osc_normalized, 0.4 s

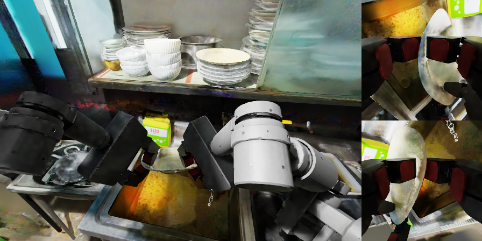R 551 -32 348, 47 17 -86, -73 -47 -49, 2. L 563 128 350, 46 -19 -87, 70 -52 49, 1. Base. Head 0 35. Camera 131 0 876, 81 1 -58, 1 -100 0

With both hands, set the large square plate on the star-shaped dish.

[-0.013, 0.003, 0.048, 0.004, 0.001, 0.006, 1.00, 0.005, 0.010, 0.058, 0.033, -0.021, -0.034, 1.00, 0.000, 0.000, 0.000, 0.000, 0.000]
